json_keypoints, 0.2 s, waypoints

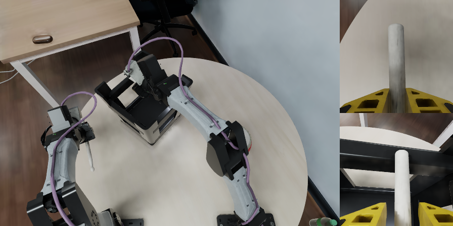R 496 131 208, 59 47 -65, 74 -63 21, 28. L 337 354 123, 51 12 -85, 32 -95 6, 13. Camera -34 17 889, 50 0 -87, -4 -100 -2
{"right": {"points": [425.3, 73.9, 285.8, 478.3, 146.0, 202.4, 514.0, 115.7, 212.6]}, "left": {"points": [275.2, 340.1, 225.1, 342.0, 338.4, 124.1, 331.6, 369.6, 122.0]}}

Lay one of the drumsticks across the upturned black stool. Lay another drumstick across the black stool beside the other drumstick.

{"right": {"points": [422.5, 69.7, 307.8, 475.1, 141.8, 224.0, 511.1, 111.2, 234.2]}, "left": {"points": [293.1, 328.0, 295.4, 364.1, 337.8, 198.6, 355.5, 355.6, 196.2]}}
